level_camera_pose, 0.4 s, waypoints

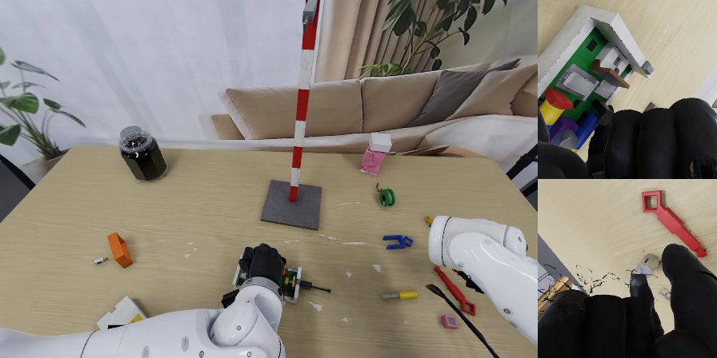R 433 519 205, 0 100 0, -95 0 -30, 28, tips 9 -130 203, 18 -158 194, -4 -128 129, 4 -129 100, 23 -132 101. L -36 592 231, -27 96 9, 22 -3 98, 67, tips -40 112 201, -22 199 197, -21 139 96, -6 135 87, 10 128 81. Camera 621, -1 74 68, 100 1 0
R608630301500600500405500470028t500500500i500500500m500500500r500500500l500500500 L491648308473596509522497598067t500500500i500500500m500500500r500500500l500500500

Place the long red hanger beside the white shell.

R609653297500600500405500470032 L491648308473596508522498598024
